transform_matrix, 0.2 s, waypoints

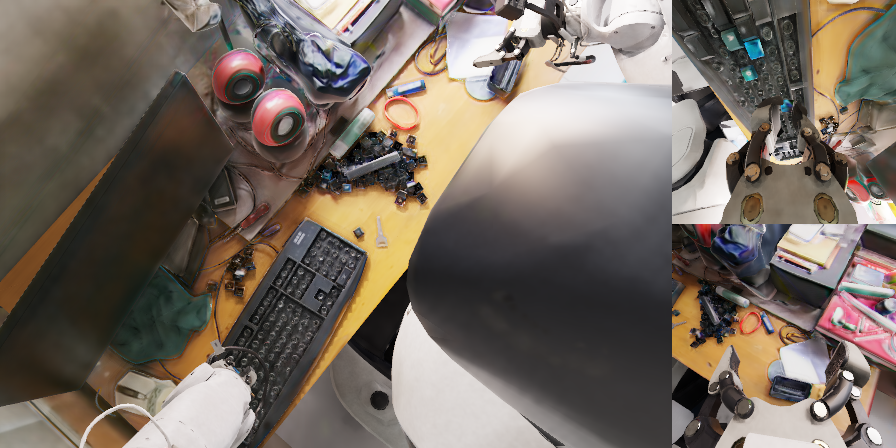R 256 -455 167, 77 29 -57, 36 -93 1, 120. L 287 266 68, 10 -1 -100, 98 -18 10, 13. Camera 202 71 1008, 8 -13 -99, -83 -55 0
right matrix: 0.530 0.360 0.768 0.256 0.214 -0.933 0.289 -0.455 0.820 0.011 -0.572 0.167; gripper: 0.120
left matrix: 0.178 0.979 0.099 0.287 0.984 -0.178 -0.006 0.266 0.012 0.099 -0.995 0.068; gripper: 0.013

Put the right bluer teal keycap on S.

left matrix: 0.098 0.994 0.057 0.273 0.992 -0.093 -0.090 0.297 -0.085 0.065 -0.994 0.070; gripper: 0.007
